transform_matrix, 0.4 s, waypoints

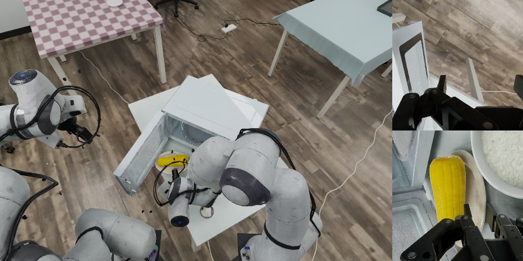R 342 128 27, 82 14 -56, -55 -13 -83, 25. L 333 475 350, 7 -4 -100, 42 91 0, 88. Camera -135 28 1129, 56 1 -83, 4 -100 2
right matrix: 0.191 -0.547 0.815 0.342 -0.981 -0.128 0.144 0.128 0.026 -0.827 -0.561 0.027; gripper: 0.025
left matrix: -0.903 0.422 0.074 0.333 0.421 0.906 -0.037 0.475 -0.083 -0.003 -0.997 0.350; gripper: 0.088

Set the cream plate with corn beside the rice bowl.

right matrix: 0.157 -0.605 0.781 0.312 -0.988 -0.097 0.123 0.113 0.001 -0.790 -0.613 0.046; gripper: 0.028
left matrix: -0.903 0.424 0.073 0.333 0.422 0.906 -0.036 0.475 -0.082 -0.001 -0.997 0.351
